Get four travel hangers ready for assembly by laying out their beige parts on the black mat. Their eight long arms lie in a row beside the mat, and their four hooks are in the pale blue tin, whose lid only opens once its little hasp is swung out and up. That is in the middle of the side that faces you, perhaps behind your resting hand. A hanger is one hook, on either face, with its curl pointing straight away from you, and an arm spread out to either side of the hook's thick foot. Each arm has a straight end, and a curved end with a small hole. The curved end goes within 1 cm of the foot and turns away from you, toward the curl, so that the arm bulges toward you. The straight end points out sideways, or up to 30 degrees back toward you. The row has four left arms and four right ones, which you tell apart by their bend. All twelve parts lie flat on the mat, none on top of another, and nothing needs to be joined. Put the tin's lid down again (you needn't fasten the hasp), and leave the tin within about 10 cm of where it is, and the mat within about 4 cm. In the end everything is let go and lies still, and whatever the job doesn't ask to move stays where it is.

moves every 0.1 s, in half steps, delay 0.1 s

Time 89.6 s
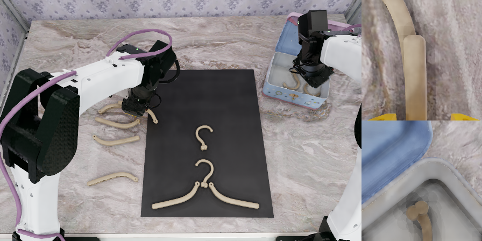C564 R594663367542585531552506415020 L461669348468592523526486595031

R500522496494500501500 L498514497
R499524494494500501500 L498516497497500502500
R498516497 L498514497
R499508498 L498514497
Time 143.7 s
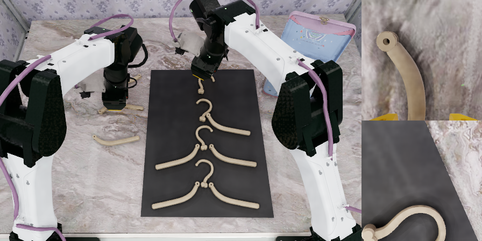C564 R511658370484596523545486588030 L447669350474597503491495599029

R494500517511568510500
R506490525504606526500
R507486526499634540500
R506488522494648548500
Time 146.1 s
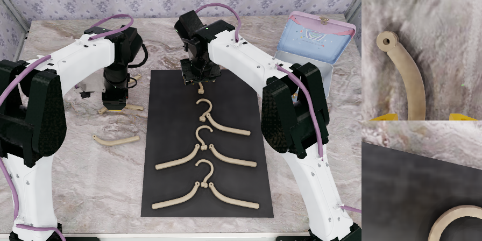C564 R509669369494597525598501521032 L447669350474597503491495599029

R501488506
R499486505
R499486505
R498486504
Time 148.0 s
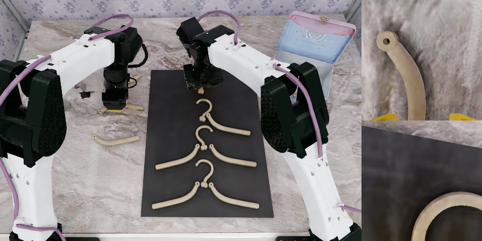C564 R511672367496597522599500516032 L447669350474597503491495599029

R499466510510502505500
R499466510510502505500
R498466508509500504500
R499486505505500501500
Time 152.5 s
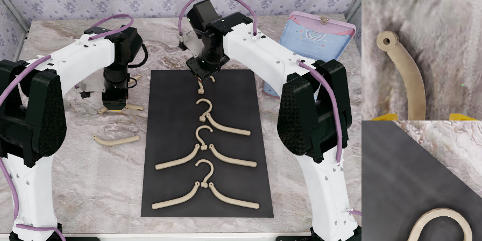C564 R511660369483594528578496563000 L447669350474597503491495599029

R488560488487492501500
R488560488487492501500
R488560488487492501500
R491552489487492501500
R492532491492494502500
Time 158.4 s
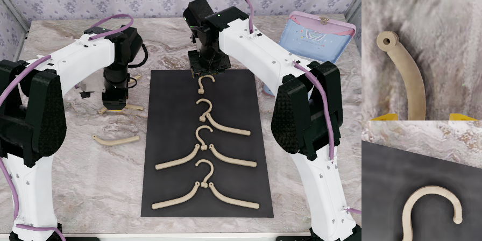C564 R514658370494596527598500522028 L447669350474597503491495599029

R486538485482486497500
R483544491483486499500
R486536488486488499500
R488528488488490500500
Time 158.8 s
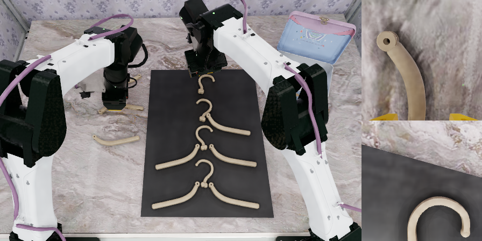C564 R512662370495597522597499525028 L447669350474597503491495599029

R491522489489492502500
R490524492490494503500
R490530492490494503500
R490534492489494502500
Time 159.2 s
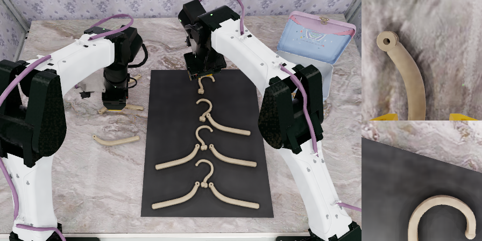C564 R512664370496598520596499527028 L447669350474597503491495599029

R491532493491494501500
R491526493492496502500
R491518493495496503500
R491510493495496503500
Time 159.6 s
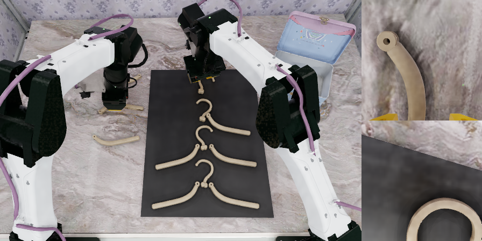C564 R512666369496598518596499527028 L447669350474597503491495599029

R491512493495496503500
R491512493495496503500
R492510495495496503500
R493510497
R496506498
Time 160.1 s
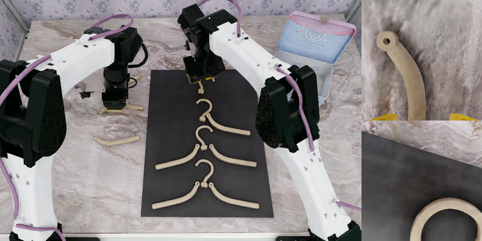C564 R512667369495599516596500528028 L447669350474597503491495599029

hold
R500496500
R500496500
R501496502
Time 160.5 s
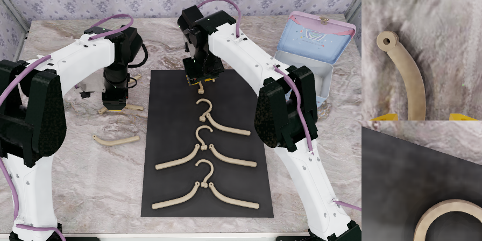C564 R511668368495599515596501529028 L447669350474597503491495599029

R501496502
R501496502
R501496502
R501496502
R501496502
R501496502
R500504500
R502510499499500498500
R502512499
R502514499
R502518496
R502522496496500498500
R504526495
R504528495
R502530496495500496500
R504532495495500496500
R502530496
R502522496
R501518497
R501518497
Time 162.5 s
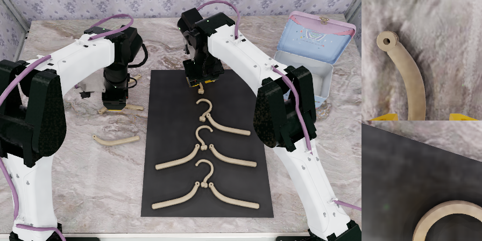C564 R511670368495599514596500529028 L447669350474597503491495599029

R501518497
R501518497
R501514497
R500508500
R502506499
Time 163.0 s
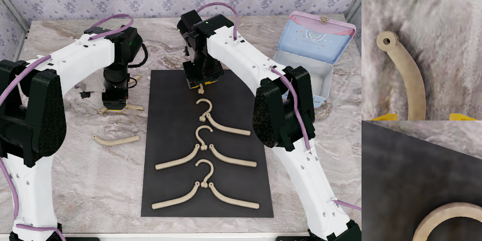C564 R511672368496599513596500529028 L447669350474597503491495599029

R502506499
R502504499
R502504499
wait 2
R502502499500500500472 L499514498496500500500
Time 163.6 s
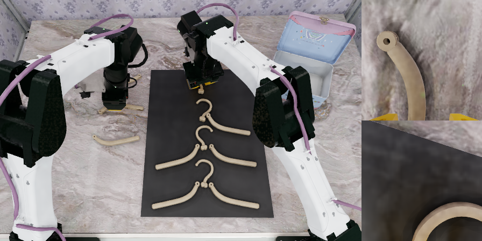C564 R512672367496599512596500529028 L447669350474597503491495599029

R502502499500500500472 L497526495492500502500
R501498502500500500489 L496532493490500503500
R499498503500500500494 L497538490489500504500
R499498503500500500494 L497542490488500503500
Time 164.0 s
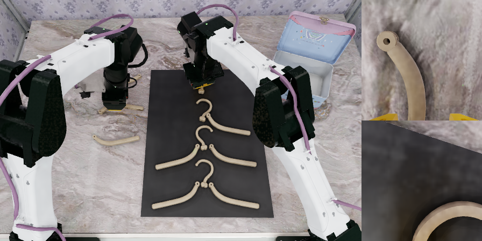C564 R512673367497599511596500529007 L447669350474597503491495599029

R499496503501500502494 L496544489488500503500
R499496505501496502494 L496542489488500503500
R498496504501490502494 L496542489488500503500
R499496503501478502494 L496544489486500504500
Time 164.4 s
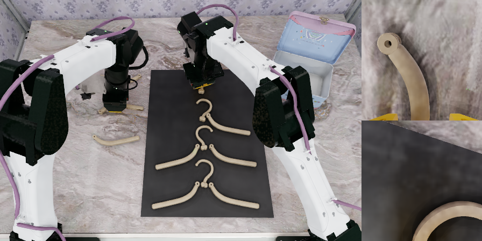C564 R512673367497599511595500530007 L447671350474597501491497600029

R498496504501468502494 L496544489486500504500
R499496503501458502494 L497534490490500503470
R498498501499454503494 L498518497494500501470
R498498501499452503494 L499510498496500500489
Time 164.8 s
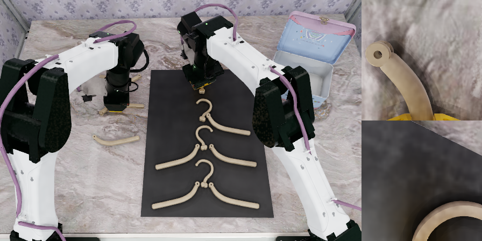C564 R511673367496599511590499544007 L447674349473596498492499600012

R500498500499452503494 L501504502500500500489
R501496502499460503494 L500490504503500498489
R504498502499470503494 L502476508506500499490
R504498502499482503494 L517452506511504496490
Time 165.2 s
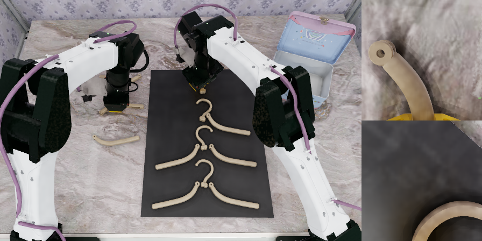C564 R511673367494599510578499563007 L447674349473596498492500600012

R503496505499490503494 L533426504515508493490
R503496505498496504494 L530426503513508494490
R503496505 L551434488510516494490
R507496503 L565452477505520492490
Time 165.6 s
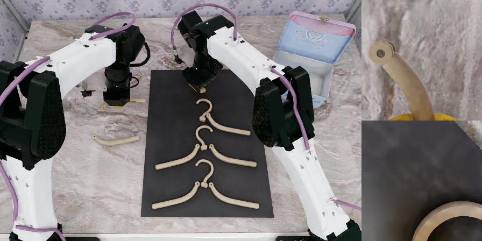C564 R510673367492599510574499567007 L450666350475597505494493600012

R507496500 L570460469502522492490
R506496499498500501514 L579472464502524485490
R503496498500500500514 L581480463505524478490
R501496497500500500512 L573488466507524477490
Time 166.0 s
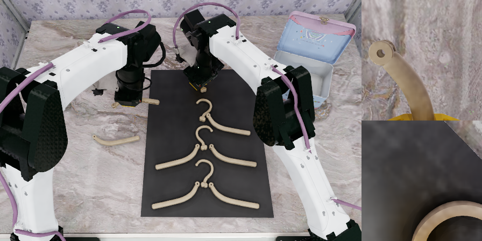C564 R511673368491599509574500567014 L461661346481598510504491599012

R499486498501500502500 L581494475510524470490
R497474499504500502500 L593496484514524466490
R498468501 L592496489514522466490
R503440505510504505500 L599494490515524463490
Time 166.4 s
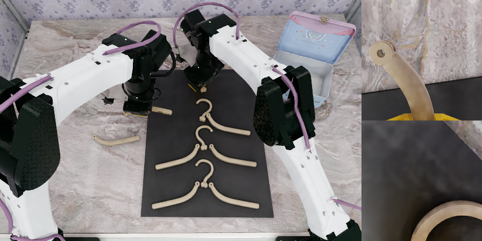C564 R511673368491599509574500567020 L471660339492599512513489599012

R505412509514506508500 L603494489516524460490
R509396511517508509500 L596492489516522460490
R523376514520516509500 L599490490516522460490
R538372512520524509500 L602488490516522460490
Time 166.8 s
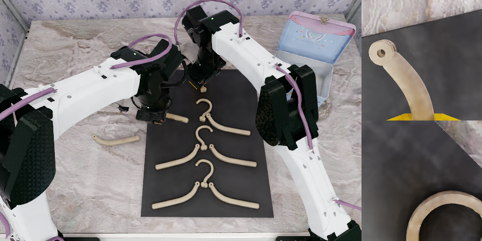C564 R512668369490599511575500567020 L483661334508599515520484597012

R548378511517530509500 L602486490516522460490
R565394507516536507500 L589486493513518464490
R574408507516540507500 L574484500511514468490
R570424504516536507500 L560482506511510472490
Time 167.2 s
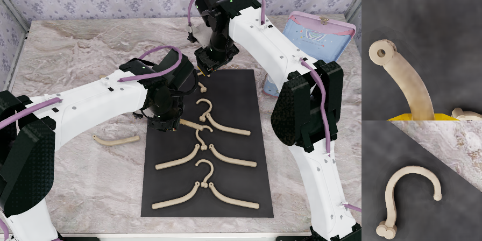C564 R519655370488598517582500557020 L494662330521596516526479594012

R571422513521538508500 L545482508519540484490
R572420522528540509500 L535484507527570495490
R570422523530538508500 L528484509534586503490
R575418527532540506506 L527484510539600507490
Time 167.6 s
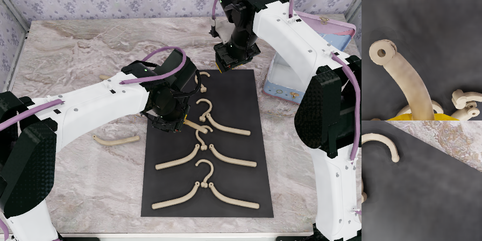C564 R532651368489598519591502542020 L497661330526595516541474588012

R579418530534542505506 L525484511542608508490
R578422528534540503500 L525484511542606508490
R583422525533542501500 L525484511543610509490
R584418527535542500500 L525484511546614510490
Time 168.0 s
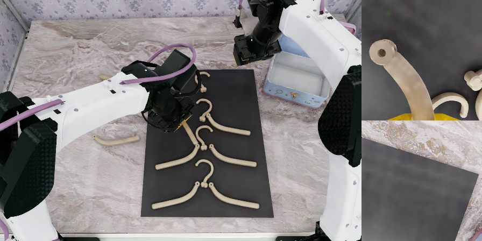C564 R543645369491596527597502526026 L496662330527595516577469556012

R581420526535542500500 L523486512543610509490
R587420525534544498505 L523484512546612510490
R589420524534544498505 L523484512546614510490
R585422521533542497500 L523484512543610509490
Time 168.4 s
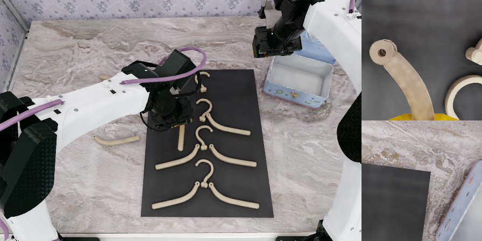C564 R555640370496594535600501508029 L496662330527595516596472507011

R590422521534542494500 L523486512544612511490
R591418520535542493500 L525484511546614510490
R589420519535540493500 L525484511543610509490
R591420527539536491500 L523484512546610510490
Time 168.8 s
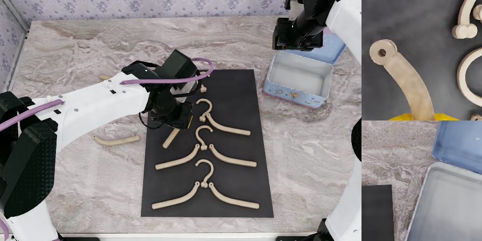C564 R569634372504591542599500489031 L496662330527595515585484449011

R587420532540530490500 L524484513543606509490
R577424535540524490500 L524484513542598508490
R562428530539518491500 L524484513535582504490
R551428530536514490500 L523496512524556502490
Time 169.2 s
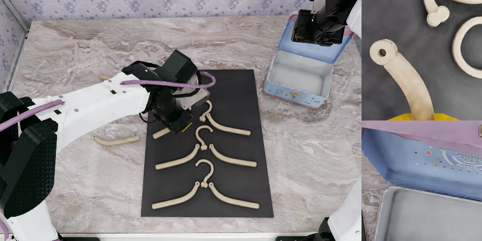C564 R579631375510587548598500479031 L496661331527595515558496419011

R543428528536510490500 L521506511515536498490
R538428528536508490500 L520512509510520497490
R533432524533506489500 L520514509507514496490
R525434518529506490500 L520520509505510497490
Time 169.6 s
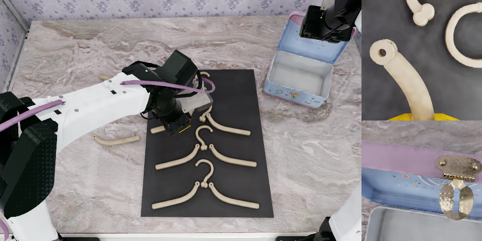C564 R584630377512584553597501476031 L496661331527595515544502410011

R515436514527504491500 L519526508502508496490
R513438511524504490500 L519532508501508497490
R512440509523504491500 L517538506501506497490
R512440509523506491500 L517542506499506498490
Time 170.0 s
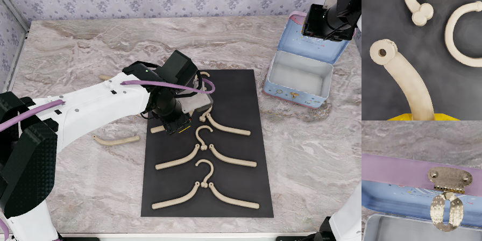C564 R585629378513582555597501476031 L496662331526595514543502410011

R512444509521506492500 L517536506501506497490
R508460509516504495500 L519532508501506497490
R504482507508502498500 L519526508502506496490
R500504504 L519526508502506496490
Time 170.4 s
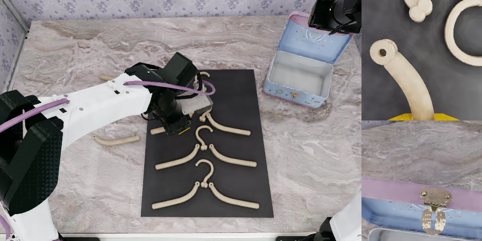C564 R587621379517576563597500474031 L496664330525596513543501410011

R500510500 L519524508502506496490
R498510501 L519524508502506496490
R498510501 L516522507502506496490
R498510501 L515512505502504496490
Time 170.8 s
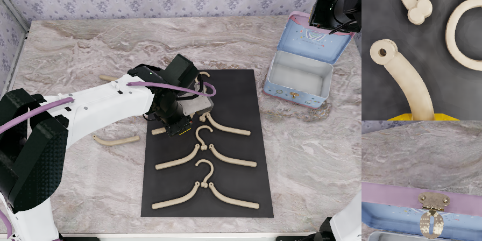C564 R587621379517576563597500474031 L497667331525596513542501409011

R498508501 L511504503
R498508501 L507500500
R498508501
R498508501
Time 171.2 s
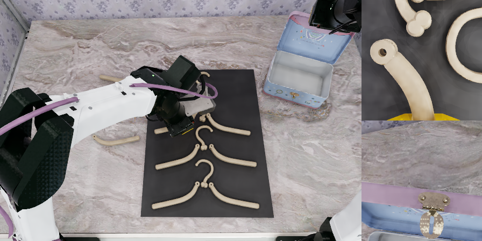C564 R587621379517576563597500474031 L498667332527595514541502409011

R498508501
R498508501
R498508501
R498508501
R498506501
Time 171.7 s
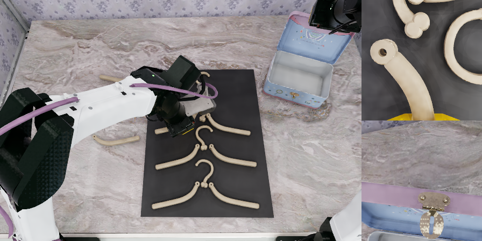C564 R587621380517576563597499474031 L499667331527595514541502409011

R499504498
hold
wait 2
R503506501500504500500 L496514498498506504507
R507512503500508500500 L494526494497512507500
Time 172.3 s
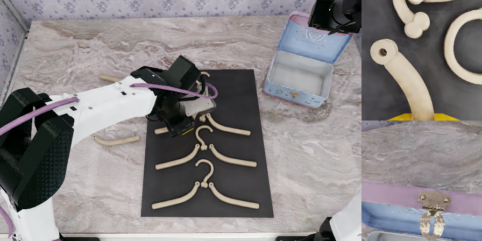C564 R587622380517576563597499474031 L499667331527595514541502409011

R514526508500516500500 L494530494498514508500
R522540513500524500500 L492526495500514507500
R524542516502524499500 L495518496499512505500
R523538519503520498500 L496516498498508504500
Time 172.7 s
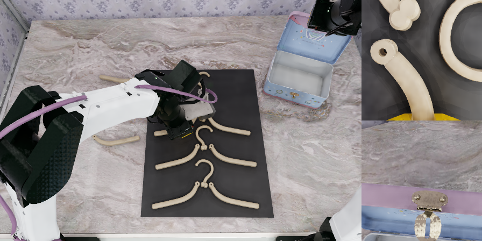C564 R588625380520577560595500469031 L498671330525596510535501407012

R519524516503514498500 L499498503503504501520
R516514516505510497500 L504478507505502497520
R513506513505508497500 L506462510508502493512
R511500510505506497500 L507450512511502491500
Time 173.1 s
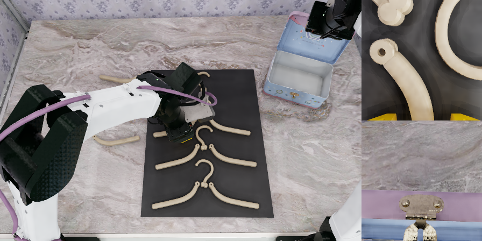C564 R589629382522578559594500465031 L497673330524597509534501406031

R511500510505506497500 L504422514517502485500
R510498508505506497500 L500394516523502479500
R510500508505506497495 L474388511524504474500
R507500508505506497495 L452398506522506470500
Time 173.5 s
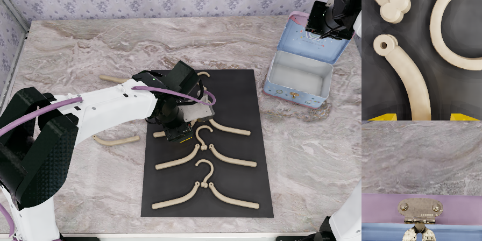C564 R590629382523577559593499464030 L497668329527596512532503405031

R505502504503504498494 L450426507516504476500
R503504501500502500494 L444450508517506478500
R502506499498500501494 L445464505519512477500
R499506498498500501494 L442470500521514476500
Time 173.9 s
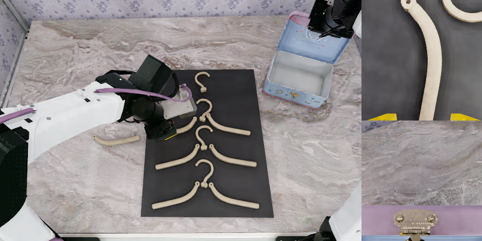C564 R591629383525576560593499462021 L487662328535593515532503405031

R499504498498500501494 L438466509524514474500
R499504498498500501494 L441464514527516472500
R500504496498500501494 L442468512529516471500
R499504494502500499495 L438470509529516471500
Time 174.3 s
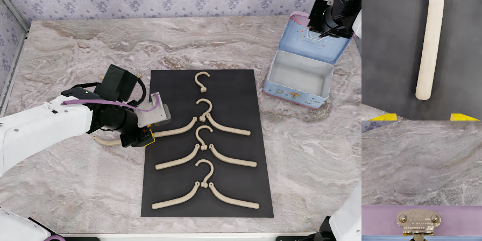C564 R591629383525576560593500462017 L473664325542589516529503404031

R497504490503500498495 L439472507529518471500
R494504487505498497507 L441472510529520471500
R490502471510498494500 L443482506526520473500
R488500461517498490500 L444492501521520473500
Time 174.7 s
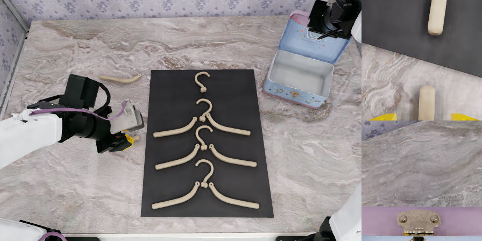C564 R591629384527571565592501461017 L459667324553582519527505404031

R489500462511498491500 L467488499518518480500
R487500463514498489500 L487494498511516484500
R485502460520498486500 L502504496503512489500
R482502450526498485500 L504506495499508491500
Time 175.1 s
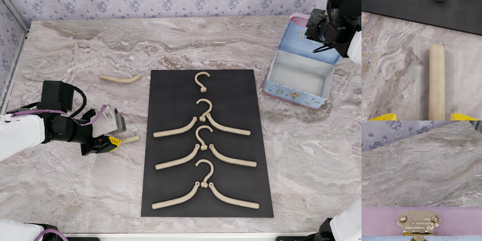C564 R590629380530562572592501461017 L453668323559578520523507403031

R482502450527498484500 L503500498501506495500
R482506455527498484500 L502490503504504495500
R484506458529500482500 L500490504504502495500
R483508456527500484500 L500490504504500495500
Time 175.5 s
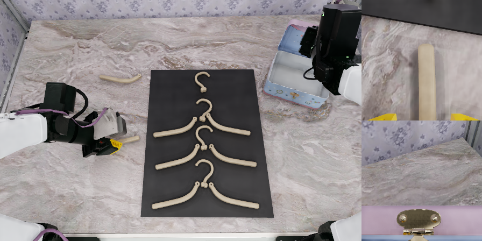C564 R587630373534547582592501461017 L454669322561578517520506402031

R482510455526500482500 L500490504
R477520442520498486500 L500492504
R473528432512498488500 L501492502
R479522445504498491500 L501494502
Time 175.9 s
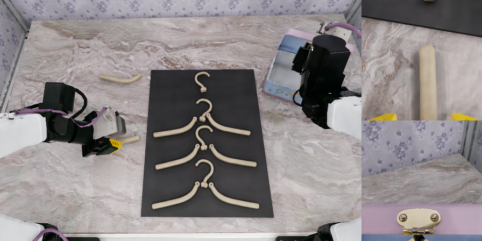C564 R583633366537532587592501461017 L454669322562577517520506402031

R481528449500498493500 L499494503
R479524450504500495500 L499494503
R479518450507500496500 L499496503
R481520453510502497500 L499496503
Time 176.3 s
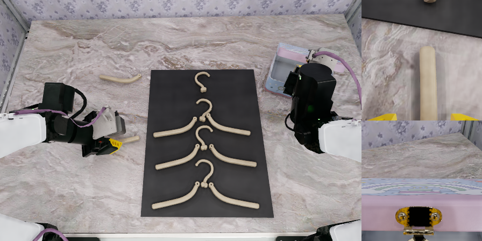C564 R580644356536535586593498463017 L454669322563576517520506402031

R485516463515502498500 L501496502
R485514472515502498500 L500496500
R486524480513502499500 L500496500
R488520488513502499500
